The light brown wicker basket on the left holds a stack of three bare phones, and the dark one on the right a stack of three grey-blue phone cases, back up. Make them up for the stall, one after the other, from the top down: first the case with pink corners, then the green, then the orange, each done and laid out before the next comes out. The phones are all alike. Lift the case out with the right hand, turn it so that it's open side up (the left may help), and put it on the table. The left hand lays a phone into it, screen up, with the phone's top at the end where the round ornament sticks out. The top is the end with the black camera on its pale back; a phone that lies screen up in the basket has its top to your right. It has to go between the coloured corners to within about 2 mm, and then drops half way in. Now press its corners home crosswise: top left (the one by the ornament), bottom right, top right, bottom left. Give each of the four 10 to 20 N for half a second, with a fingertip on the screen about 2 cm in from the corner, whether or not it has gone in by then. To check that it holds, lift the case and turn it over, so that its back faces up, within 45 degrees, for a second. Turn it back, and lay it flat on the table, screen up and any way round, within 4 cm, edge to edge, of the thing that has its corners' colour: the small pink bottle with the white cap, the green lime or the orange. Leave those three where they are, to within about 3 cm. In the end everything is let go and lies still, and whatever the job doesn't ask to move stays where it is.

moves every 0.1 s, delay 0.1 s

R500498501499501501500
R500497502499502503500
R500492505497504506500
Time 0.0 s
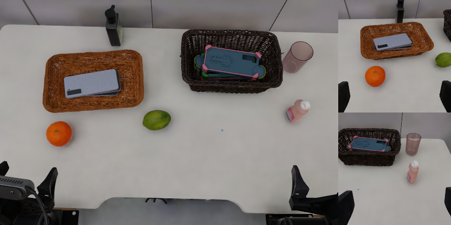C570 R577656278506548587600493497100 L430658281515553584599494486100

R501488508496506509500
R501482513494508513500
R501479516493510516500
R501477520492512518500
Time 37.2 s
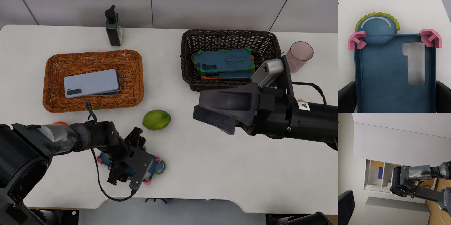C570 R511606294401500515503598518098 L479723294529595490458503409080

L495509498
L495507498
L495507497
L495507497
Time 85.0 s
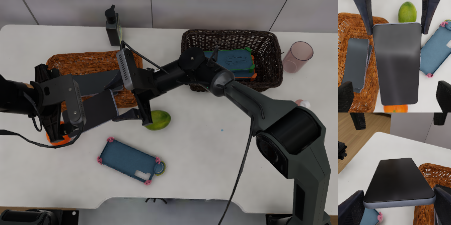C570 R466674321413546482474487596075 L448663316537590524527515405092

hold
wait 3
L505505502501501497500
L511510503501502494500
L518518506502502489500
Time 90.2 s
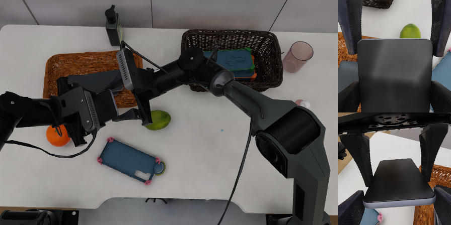C570 R466674321413546482474487596075 L458679320556576532532515407075

L500499500500500500460
R500501500500500500526
R500501500500500500526
R500500500500500500520
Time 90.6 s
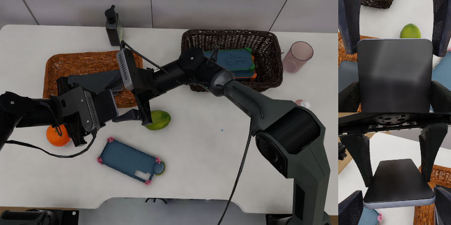C570 R466673321412545482474487596096 L458679320556577532532515407075

R502503500
R502504500
R502504500
R502503500
R507500501
R512497503
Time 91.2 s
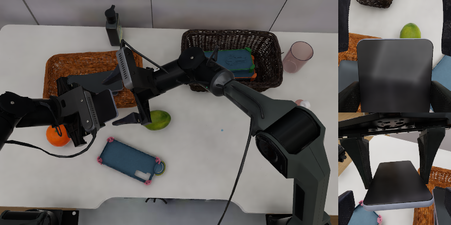C570 R466673321412545482474487596098 L458679320556577532532515407075

R524494510500502499500
R533490516500504499500
R528492515500503499500
R528495518500504499500 L502502498500502501490
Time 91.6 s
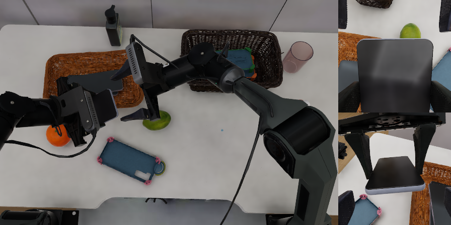C570 R474670325412545485477486596098 L458679320556577532532515407075

R529498522499506499500 L504504497499503502490
R533498525499507499500 L504505496498503502490
R535500529499509499500 L508510492497506504490
R535502530499510499500 L510515489496508506490
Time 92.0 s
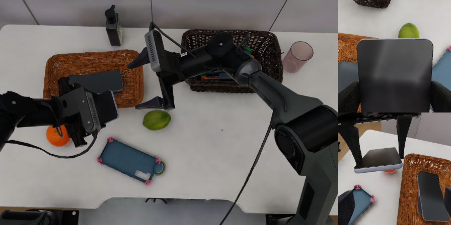C570 R483669332411545491483487598098 L459679319555578530529515406075

R534504529498511498500 L512518488495509508490
R535504524495512496500 L514524484495512511490
R537504520493513494500 L517528481495515514490
R535504509489513490500 L518531479496517516490
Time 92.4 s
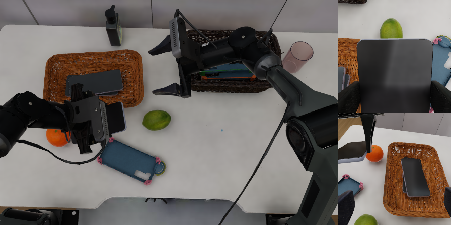C570 R495670341412548501495491599098 L464685312551585516513511401075

R532505499486513488500 L517531480497517516490
R529506492484514486500 L515530481499518516490
R528506489484514486500 L515528482500518516490
R529506489484516485500 L514527483502519516490
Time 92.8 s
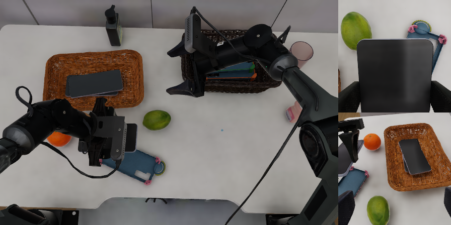C570 R504670339420559502508507599098 L470694303537593503489508401075

R530506490485517485500 L514526483503519516490
R531506491486519485500 L513529486505518514490
R532506492487520486500 L513532488505517512490
R533506493489520486500 L510536492505513509490
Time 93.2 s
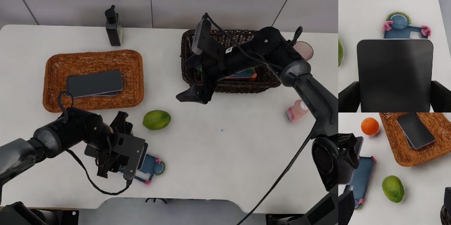C570 R512671333430572503527522594098 L474703297523597500467507406075

R534505494490521486500 L506539494504509506490
R534505495491522487500 L501534497503505504490
R534504495492523487500 L499529499502503502490
R534504495493523488500 L498518500502502501490
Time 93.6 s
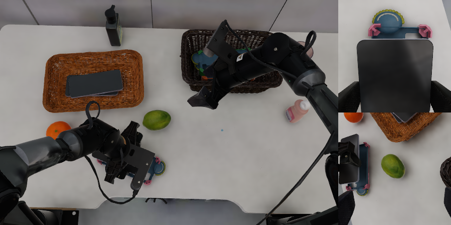C570 R522671330443582507549527583098 L476713296518598501461508408075

R535503496494524488500 L498511499
R536502497495525489500 L498507498
R536501497496525489500 L498506498
R536500497498525490500 L498506498
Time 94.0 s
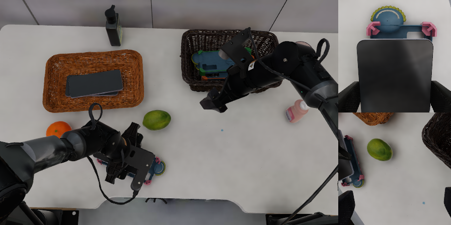C570 R532672327457589513572525565098 L476714296518598502461509409075

R536500498499525491500 L498506497
R536499499500526491500 L499504498
R536498499501526492500 L499502499
R534497499502525493500
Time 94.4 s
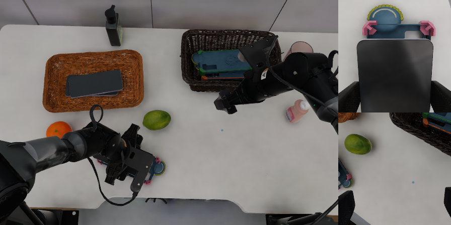C570 R542671324471594520588519543098 L476715296518598502460509409075

R530498500502522494500
R525498501503518495500
R516499503503512497500
R514499503503510497500
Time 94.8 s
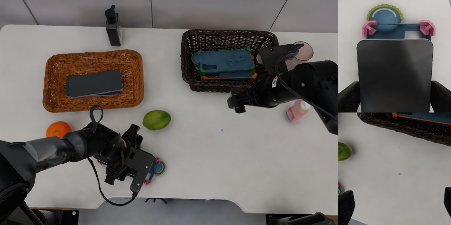C570 R550670323481595525596513524098 L476715296518598502460509409075

R513498503503509498500
R513498503503509498500
R512498502503509498500
R511499502503508498500
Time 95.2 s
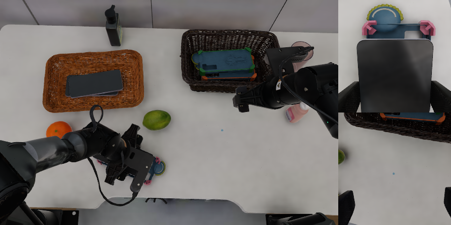C570 R553669323485595527598511516098 L476715296518598502460509409075

R511499502503507498500
R511499502503507498500
R508500503503505498500
R506500504503503499500
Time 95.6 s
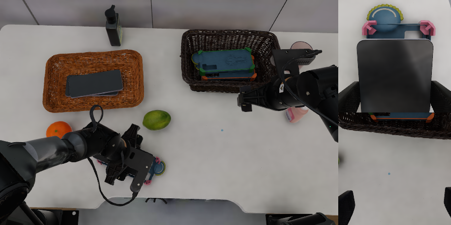C570 R556669322489595528599509510098 L476715296518598502460509409075

R504500504503502500500
R502500504
R502500504
R502500504
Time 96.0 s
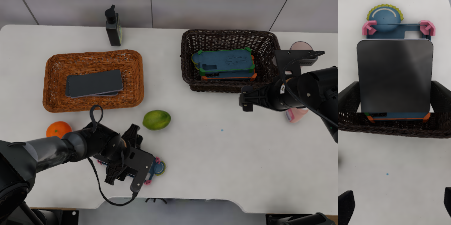C570 R556669322489595529599509508098 L476715296518598502460509409075

R502500503
R502500502
hold
hold
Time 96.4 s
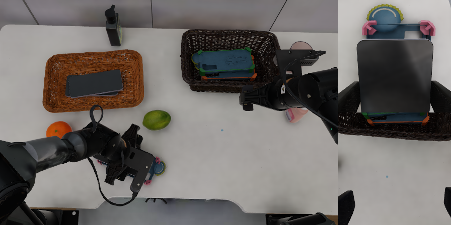C570 R556669323489594531599509508098 L476715296518598502460509409075

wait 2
L503502499
L506504499
L508505499500501500490
L510504500
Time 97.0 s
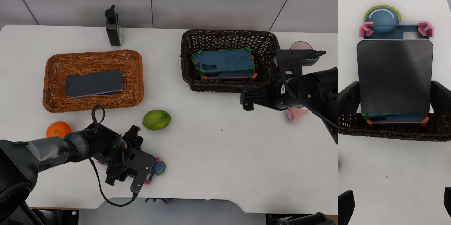C570 R557669323489594531599509508098 L476717295517599501458508409075

L511503501
L512502502
L510501503
L507499504
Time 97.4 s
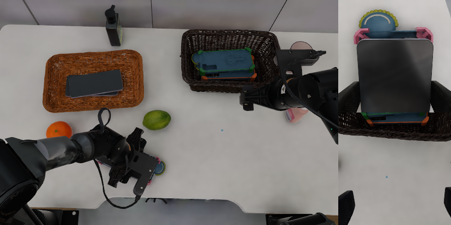C570 R557669323489594531599509508098 L478718294516599500457507410075

L506498504
L506498503
L505498503
L505498503
L504498503
L503498502
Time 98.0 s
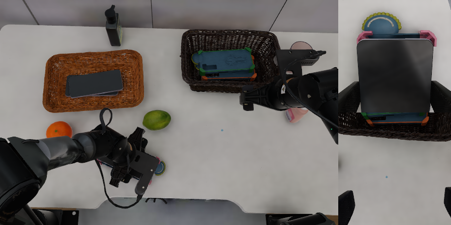C570 R557669323489594531599509508098 L479718294517599501458508410075

L502499501
hold
hold
hold
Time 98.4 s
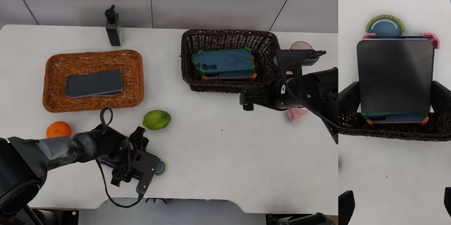C570 R557669323489594531599509508098 L479718295517598502458509409075

L499501499
L498503497
L498504496
L497505495
L495505494
L495505493
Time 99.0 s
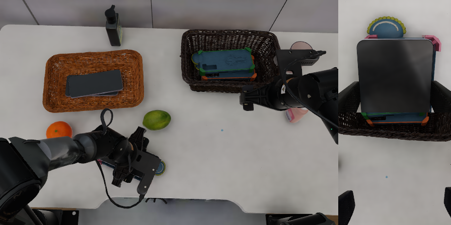C570 R557669323489594531599509508098 L480719294518598502460510409075

L495504494
L496503495
L496503496
L496502497
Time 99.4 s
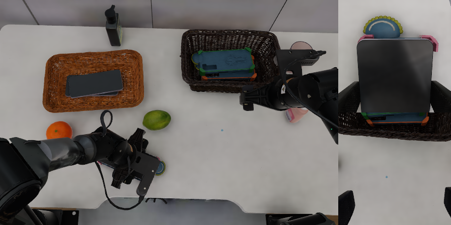C570 R557669323489594531599509508098 L479719294518598502460510409075

L496502497
L496502497
L497502497
L498501498
L498501499
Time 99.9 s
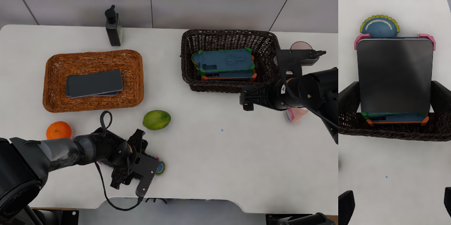C570 R557669323489594531599509508098 L479719293518598502459509409075

hold
hold
hold
hold
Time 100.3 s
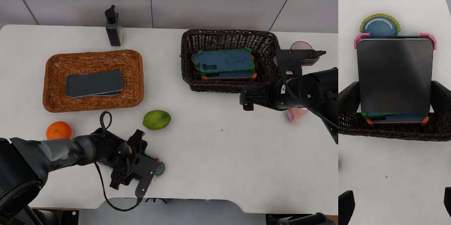C570 R557669323489594531599509508098 L478720293518598502459509409075

hold
L500500500500500500516
L500500500500501500516
L500500500500500500513
hold
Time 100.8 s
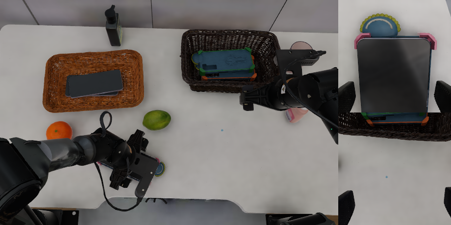C570 R557669323489594531599509508098 L478720293518598502458509410089

hold
hold
hold
L500493500500500501500
L500486500499500502500
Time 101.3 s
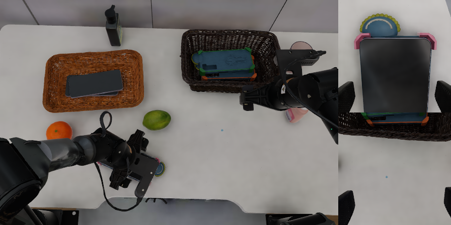C570 R557669323489594531599509508098 L478719293518598502459509409089

L500477501499500507500
L500471500498501512500
L498473499498501515460
L496476499499501516460
